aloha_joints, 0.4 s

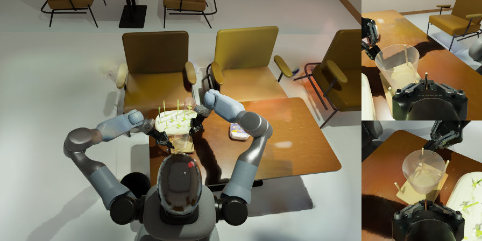R joints -125 -68 72 68 63 19 -72, 498 -69 81, -31 40 -87, 80 61 0, 5. L joints 133 47 -82 -88 -67 -12 62, 408 34 82, -32 -73 -60, -92 40 1, 5. Camera -174 7 1234, 56 -1 -83, 0 -100 1
[2.327, 0.821, -1.436, -1.532, -1.161, -0.211, 1.089, 0.05, -2.188, -1.183, 1.254, 1.182, 1.099, 0.338, -1.255, 0.05]

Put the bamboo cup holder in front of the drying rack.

[2.346, 0.825, -1.434, -1.520, -1.155, -0.226, 1.081, 0.00, -2.192, -1.195, 1.229, 1.180, 1.105, 0.353, -1.232, 0.00]
